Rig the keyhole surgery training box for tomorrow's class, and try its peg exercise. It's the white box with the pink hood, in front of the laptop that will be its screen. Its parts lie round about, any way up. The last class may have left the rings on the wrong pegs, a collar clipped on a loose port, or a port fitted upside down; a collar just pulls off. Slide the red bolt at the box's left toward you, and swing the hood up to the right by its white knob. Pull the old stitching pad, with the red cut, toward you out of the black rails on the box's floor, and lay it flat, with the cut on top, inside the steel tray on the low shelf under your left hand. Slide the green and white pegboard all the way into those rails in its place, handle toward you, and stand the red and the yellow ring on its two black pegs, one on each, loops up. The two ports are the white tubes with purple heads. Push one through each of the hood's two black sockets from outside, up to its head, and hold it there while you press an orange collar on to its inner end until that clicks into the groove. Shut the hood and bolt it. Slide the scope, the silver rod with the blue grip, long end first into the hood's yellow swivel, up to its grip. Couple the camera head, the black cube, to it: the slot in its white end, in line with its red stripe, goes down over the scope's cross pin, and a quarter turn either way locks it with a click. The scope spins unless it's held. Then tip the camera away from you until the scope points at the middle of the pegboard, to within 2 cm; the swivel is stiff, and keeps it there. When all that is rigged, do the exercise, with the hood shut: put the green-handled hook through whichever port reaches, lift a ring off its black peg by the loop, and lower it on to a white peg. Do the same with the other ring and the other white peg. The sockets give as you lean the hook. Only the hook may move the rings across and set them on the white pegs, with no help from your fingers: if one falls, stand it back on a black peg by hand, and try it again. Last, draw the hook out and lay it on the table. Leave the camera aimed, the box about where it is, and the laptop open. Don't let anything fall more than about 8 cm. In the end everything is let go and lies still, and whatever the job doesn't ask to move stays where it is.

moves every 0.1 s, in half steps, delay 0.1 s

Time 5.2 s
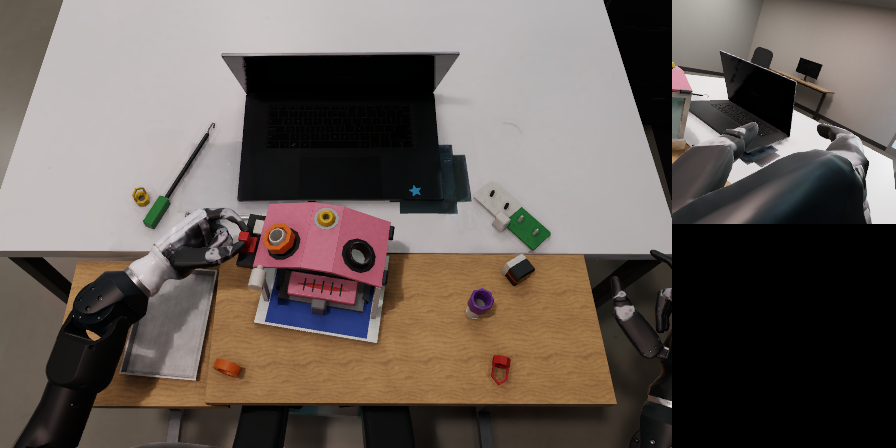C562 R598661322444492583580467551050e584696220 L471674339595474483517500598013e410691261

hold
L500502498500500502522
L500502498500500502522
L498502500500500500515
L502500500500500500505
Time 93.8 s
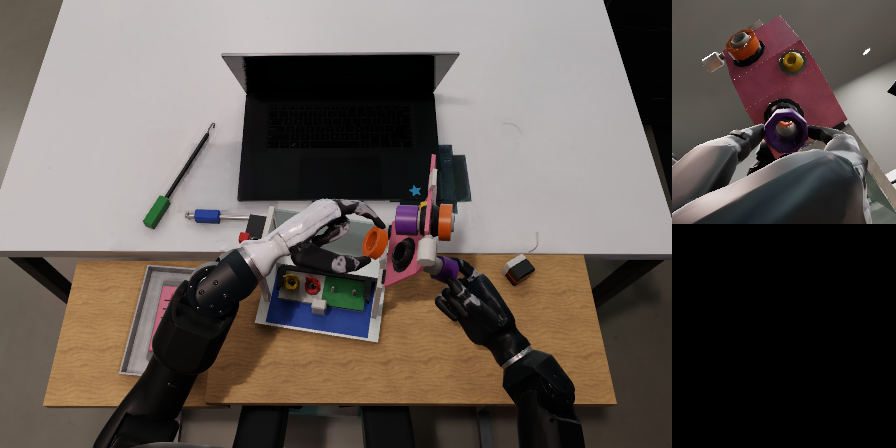C562 R542682330430432523487543589033e573697237 L515666333592529473538457582040e439692273

R493486489e521496488
R491488487
R485486493
R480486498
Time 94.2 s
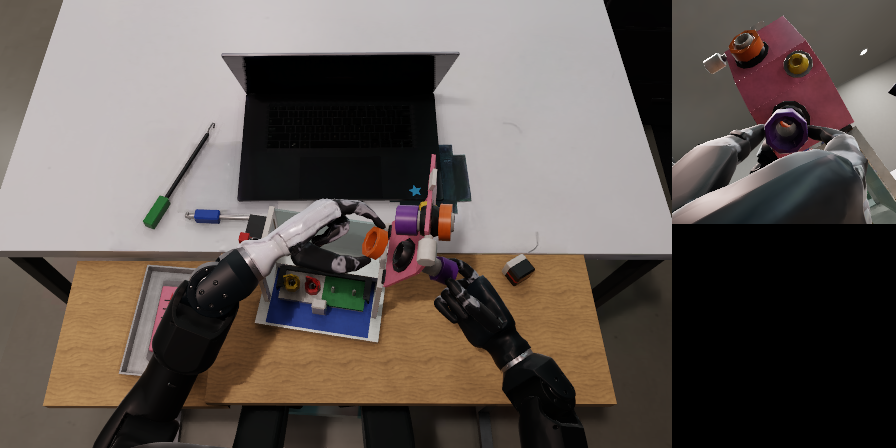C562 R542680329430432524488544589034e575697235 L515666333592529473538457582040e439692273

R480490500
R478490502e507496507
R474490503e507494509
R476488504
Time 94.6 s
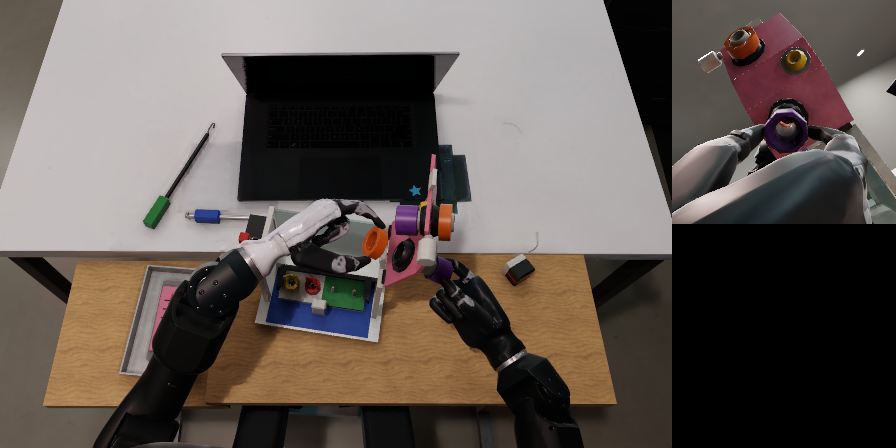C562 R539680329431432526488545588034e575697235 L515666333592529473538457582040e439692273

R478488504
R482490502
R488492501
R492494499
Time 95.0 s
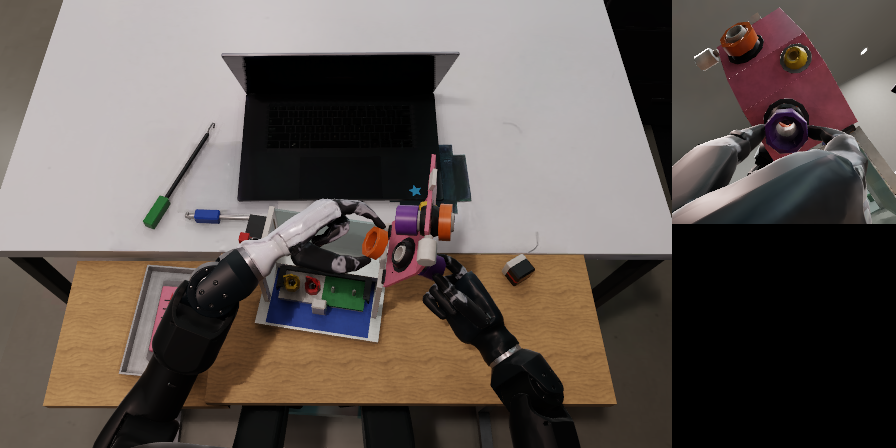C562 R537679330430432524488545589034e575696236 L515666333592529473538457582040e439692273

R494496499
R494496499
R494496501
R494496501
R496496500
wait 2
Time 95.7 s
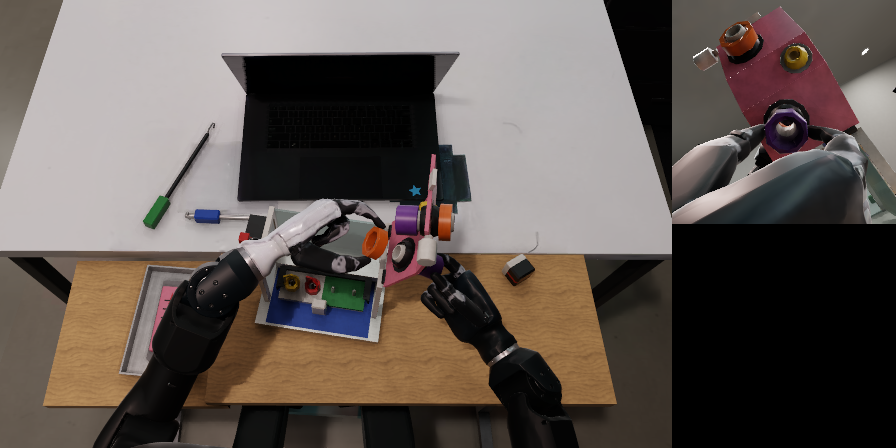C562 R536678330431432524487544589034e575697236 L515666333592529473538457582040e440692273

hold
R494496499 L502502498
R488494499498500500490 L504500498
R488492499 L504500498
R488492499500502500490
R488494499
